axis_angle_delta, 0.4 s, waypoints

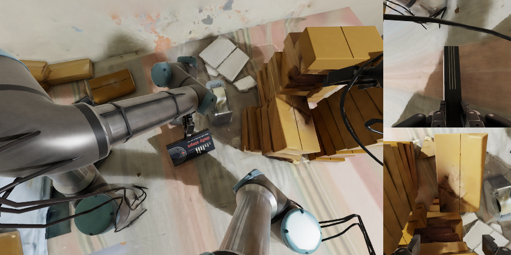R 372 -362 397, 44 2 -90, 1 100 3, 87. L 305 55 87, -72 -3 -69, 65 32 -69, 23. Camera 81 2 761, 37 5 -93, 7 -100 -3

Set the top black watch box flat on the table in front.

left position: -0.1 0.1 -0.7; rotation: 0.96 0.28 -0.06 0.1; gripper: 0.0
